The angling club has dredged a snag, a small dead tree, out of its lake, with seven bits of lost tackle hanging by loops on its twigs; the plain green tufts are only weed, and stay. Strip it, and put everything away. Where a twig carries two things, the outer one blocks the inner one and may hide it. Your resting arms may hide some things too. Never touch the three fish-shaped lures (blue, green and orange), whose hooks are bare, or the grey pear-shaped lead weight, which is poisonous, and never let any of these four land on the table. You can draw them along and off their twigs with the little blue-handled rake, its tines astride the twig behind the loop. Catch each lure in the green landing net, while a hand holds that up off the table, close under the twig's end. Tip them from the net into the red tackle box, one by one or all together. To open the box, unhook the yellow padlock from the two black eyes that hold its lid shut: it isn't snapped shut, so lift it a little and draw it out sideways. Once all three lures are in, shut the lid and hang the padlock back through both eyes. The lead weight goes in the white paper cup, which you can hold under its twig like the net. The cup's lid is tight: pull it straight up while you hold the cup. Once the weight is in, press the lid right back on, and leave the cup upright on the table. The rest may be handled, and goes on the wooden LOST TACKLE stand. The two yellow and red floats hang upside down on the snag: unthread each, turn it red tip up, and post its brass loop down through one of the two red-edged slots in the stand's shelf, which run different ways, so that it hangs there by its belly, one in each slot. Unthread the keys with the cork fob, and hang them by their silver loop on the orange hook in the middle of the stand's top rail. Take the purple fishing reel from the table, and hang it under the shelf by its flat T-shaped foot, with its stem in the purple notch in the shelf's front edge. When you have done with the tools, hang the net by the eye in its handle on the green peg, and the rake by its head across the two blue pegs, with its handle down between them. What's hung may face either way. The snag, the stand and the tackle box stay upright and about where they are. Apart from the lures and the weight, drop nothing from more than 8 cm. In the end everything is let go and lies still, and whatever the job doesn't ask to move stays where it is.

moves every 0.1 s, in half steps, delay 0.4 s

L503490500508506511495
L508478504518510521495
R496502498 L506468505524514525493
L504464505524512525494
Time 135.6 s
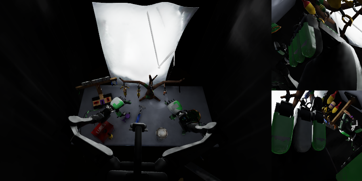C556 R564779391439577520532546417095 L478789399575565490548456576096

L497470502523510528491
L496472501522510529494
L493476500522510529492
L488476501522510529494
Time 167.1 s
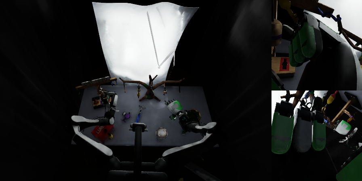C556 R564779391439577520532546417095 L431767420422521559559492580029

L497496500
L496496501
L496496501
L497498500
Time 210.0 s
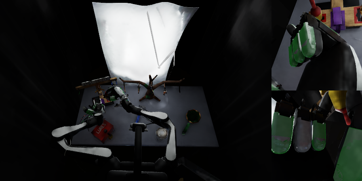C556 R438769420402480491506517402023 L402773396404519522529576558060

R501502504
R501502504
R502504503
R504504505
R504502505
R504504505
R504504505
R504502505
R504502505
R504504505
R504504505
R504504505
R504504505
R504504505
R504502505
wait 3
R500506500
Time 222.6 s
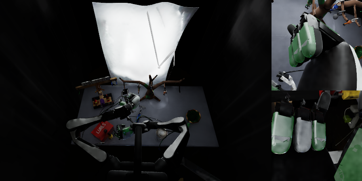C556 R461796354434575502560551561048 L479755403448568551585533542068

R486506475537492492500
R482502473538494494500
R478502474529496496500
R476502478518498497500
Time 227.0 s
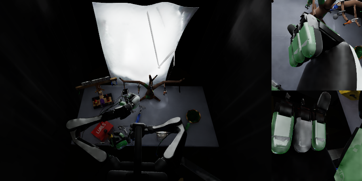C556 R451803343441571538556503583049 L479755403448568551585533542068

R490514507
R490516507
R492512506
R497508502
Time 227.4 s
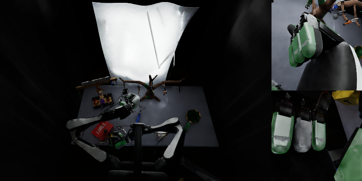C556 R448806345441572538556502583049 L479755403448568551585533542068

hold
hold
hold
hold
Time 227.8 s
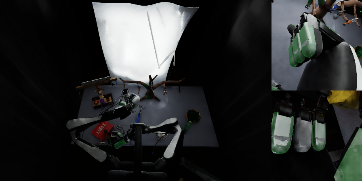C556 R447808345441572538556502583049 L479755403448568551585533542068

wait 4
R500500500500500500460
R500500500500500500460
R500500500500500500460
R500500500500500500470
R500500500500500500470
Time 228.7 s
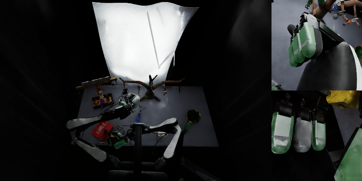C556 R447809346442572538556502583045 L479755403448568551585533542068

R500500500500500500470
hold
hold
hold
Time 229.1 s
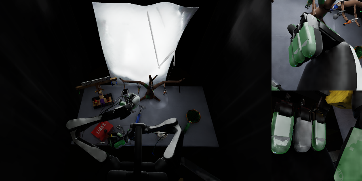C556 R447809346442572538556502583035 L479755403448568551585533542068

hold
R500496500
R498490501
R498486501
R500486500
R498486497
R500492497
R499494498
R499494498
R500494497
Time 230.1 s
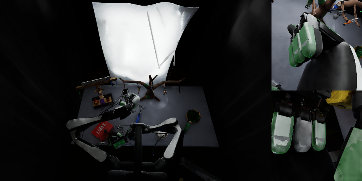C556 R446808346442572537556502583035 L479755403448568551585533542068

R500494497
R500494497
R499494498
R499494498
R499496498
hold
R499496498
R500496497
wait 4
R498496497
R495496494
R492498489
R489498486
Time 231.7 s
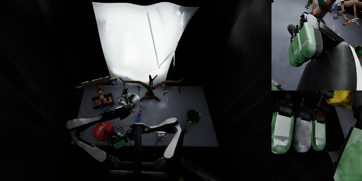C556 R446807345441572537556502583035 L479755403448568551585533542068

R491500484
R488500481
R488500481
R488498481
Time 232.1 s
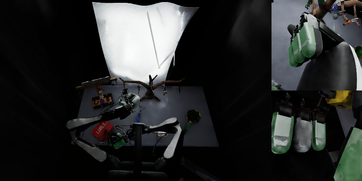C556 R446807345442572538556502583035 L479755403448568551585533542068

R494500485
R496500488
R497500492
R498500494
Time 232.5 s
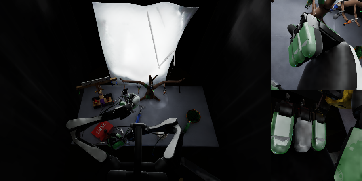C556 R444806343442572539557501582035 L479755403448568551585533542068

R498500494
R498500497
R498502497
R499502496
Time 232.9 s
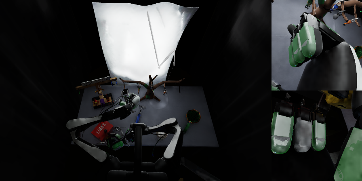C556 R444806342442572538556502583035 L479755403448568551585533542068

R498502497
R498502497
R498502497
R499502496
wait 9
R498500497
R496500491
R514502482
R532504473
R547514490
R552520519
R540518530
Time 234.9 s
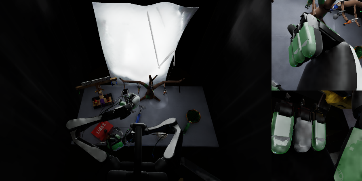C556 R444806341442572538556501583035 L479755403448568551585533542068

R532518529503502498490
R526518528
R525518526
R522516526
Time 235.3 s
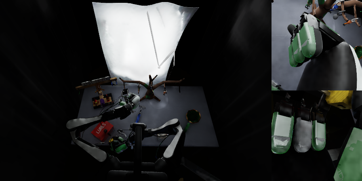C556 R450809338441572536555503584035 L479755403448568551585533542068

R517512522
R510514517503502498490
R510518513
R507520510
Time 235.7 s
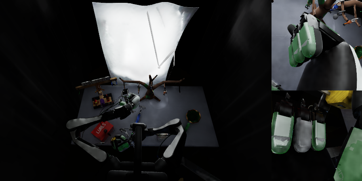C556 R454811341441571537555502584035 L479755403448568551585533542068

R507520510
R503512508
R502506506
R500502507
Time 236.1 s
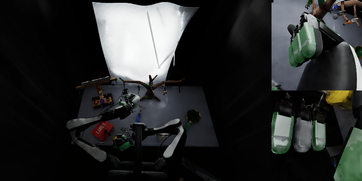C556 R456813343442572539556500583035 L479755403448568551585533542068

R502502506
R502502506
R502502506
R502502506
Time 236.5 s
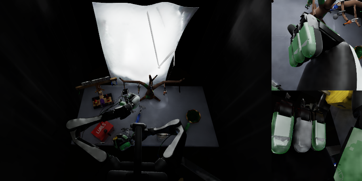C556 R457815343442572539556500583035 L479755403448568551585533542068

R502502506
R501502504
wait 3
R501500502500500500526
R500500503500500500526
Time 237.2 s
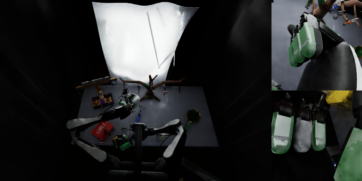C556 R457815344442572539556500583035 L479755403448568551585533542068

R500500503500500500521
R501502502500500500512
R501502502500500500508
R500500500500500500507
R500500500499500498506
R500500500499500498505
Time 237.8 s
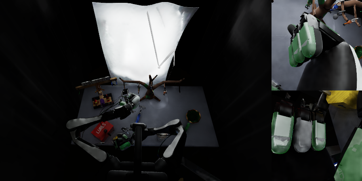C556 R457815344442572539556500583046 L479755403448568551585533542068

R500500500500500500505
R500500500500500500505
R500500500500500500505
hold
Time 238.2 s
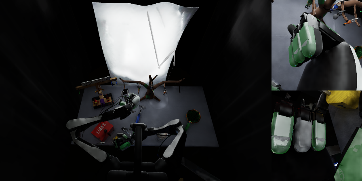C556 R457815344442572539556500583049 L479755403448568551585533542068

hold
R511484494
R522470486
R532460479
R534458479
R530460490488510501500
R523460500476520505500
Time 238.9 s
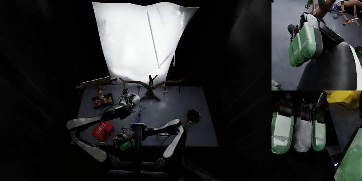C556 R457814343442572539556500583049 L479755403448568551585533542068

R514468509470524507500
R511476512468524507500
R507480512468524507496
R505478514467524510500
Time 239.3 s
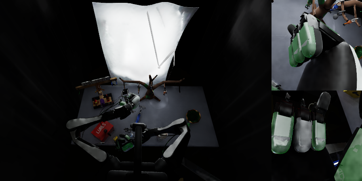C556 R462807341442573537559505581049 L479755403448568551585533542068

R504480512467524510500
R502482513467522510500
R498482514468522511500
R496480515468522514500
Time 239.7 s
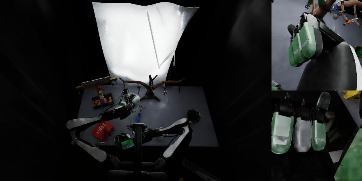C556 R464802344444577532571524567049 L479755403448568551585533542068

R494482512466522515493
R493482510466522515493
R489480508468520517493
R486480508469520518495
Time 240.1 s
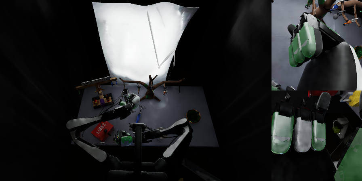C556 R464799349443578525578541548049 L479755403448568551585533542068

R484480509469520518495
R485482506469518518500
R484482505467518520495
R482482506467518520500
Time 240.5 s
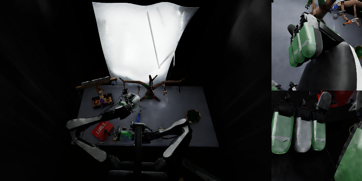C556 R463796353439577518579557525044 L479755403448568551585533542068

R482486506467518520500
R481488504469518518500
R481488504469520518500
R481492504469518518500
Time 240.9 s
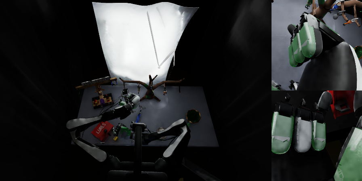C556 R461794356432572512573568500039 L479755403448568551585533542068

R481496502466518518500
R480498503468518517500
R480500503474514512500
R480498500482508509500
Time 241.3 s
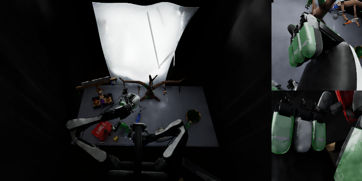C556 R459793359426566508563574476038 L479755403448568551585533542068

R482500503486506508500
R485504506488508507500
R486504508486508505500
R490502503492504503500
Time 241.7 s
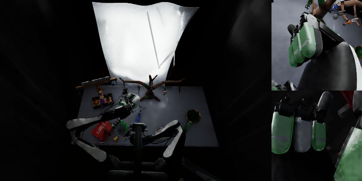C556 R456793360420560504553572455038 L479755403448568551585533542068

R494498502
hold
hold
hold
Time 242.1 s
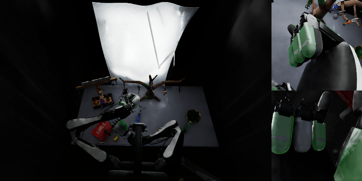C556 R454794361418558503548570447038 L479755403448568551585533542068

R494498505
R487498510
R482498513
R481500512
R483502510
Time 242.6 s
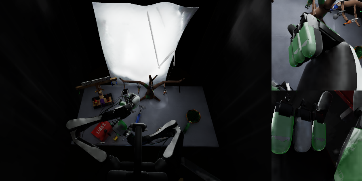C556 R453794361418557503547570446038 L479755403448568551585533542068

R483502510
R488492507
R494480502
R496472501
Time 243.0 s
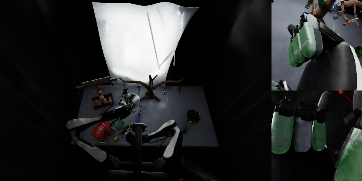C556 R450793363418557504547571447038 L479755403448568551585533542068

R494466499
R493460498
R495458496
R496458498
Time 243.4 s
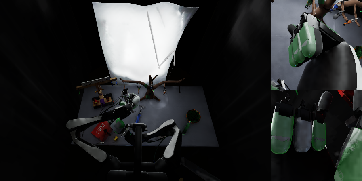C556 R449793365419558503547569445038 L479755403448568551585533542068

R494458499
R485468504
R477480510
R474468515
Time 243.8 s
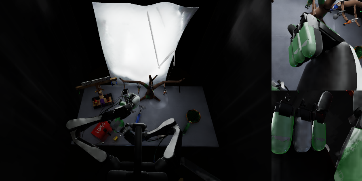C556 R449789365419559503548569445038 L479755403448568551585533542068

R469452516
R468438517
R466434518
R462444519
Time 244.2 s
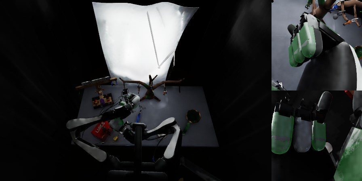C556 R447785366419558503547569445038 L479755403448568551585533542068

R457450522503498500500
R453456528
R450462530
R450474530
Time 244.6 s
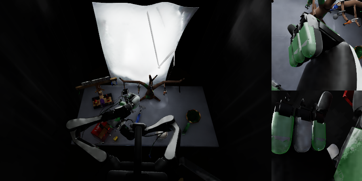C556 R441775370419558503547569445038 L479755403448568551585533542068

R456484528
R465492524
R479496516
R482498513
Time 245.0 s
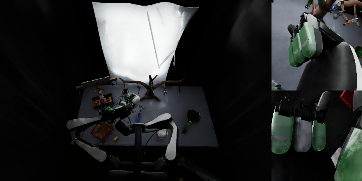C556 R433768375419558502548569446038 L479755403448568551585533542068

R482498513
R482498513
R486498511
R488498511
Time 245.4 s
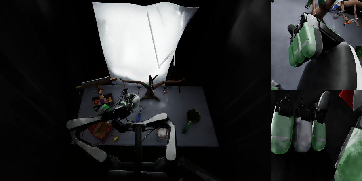C556 R427767379418558503548570447038 L479755403448568551585533542068

R488498511
R486496511
R490496510
R495496506
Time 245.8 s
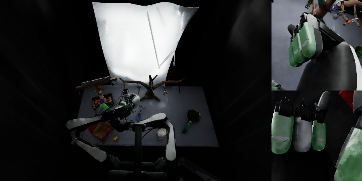C556 R424767381418558503548570447038 L479755403448568551585533542068

R500496503
hold
hold
hold
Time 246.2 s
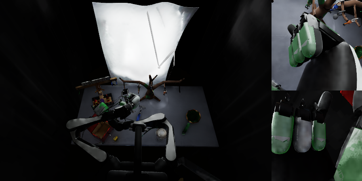C556 R422767382419558503548570446038 L479755403448568551585533542068

hold
R516496488
R533494478
R543492468
R546494468
R555518476490498503504
R562538486479496506500
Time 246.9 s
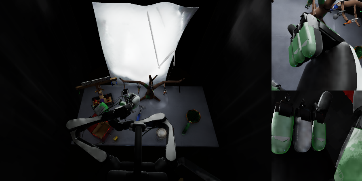C556 R423766382418558503548570447038 L479755403448568551585533542068

R565548496476498505500
R569548505478500504507
R569544505479500506507
R571544504479500506505
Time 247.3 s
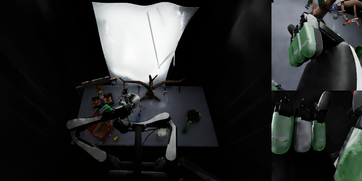C556 R431766376417556500547569445038 L479755403448568551585533542068

R573544507481502504510
R574542509482502503510
R574538509482502503509
R576536511484502502513
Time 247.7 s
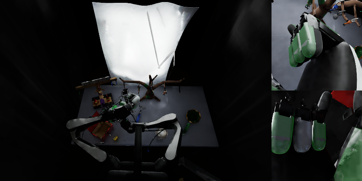C556 R443774377414550490543562435039 L479755403448568551585533542068

R578534511486502501512
R578532511486502501510
R580530513487504500513
R580528513489504498511
